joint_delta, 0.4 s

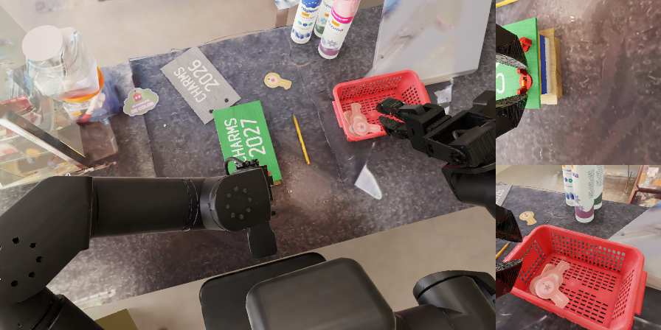R joints 25 -56 -33 -143 -156 -12 -71, 412 -319 144, 61 20 -77, -73 -25 -64, 24. L joints -134 21 -127 -133 4 12 -55, 349 13 91, 29 -1 -96, 5 100 0, 33. Camera 166 54 931, 25 -6 -97, -25 -97 0

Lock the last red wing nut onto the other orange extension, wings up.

R500500500500500500500501 L482527470537383300561489
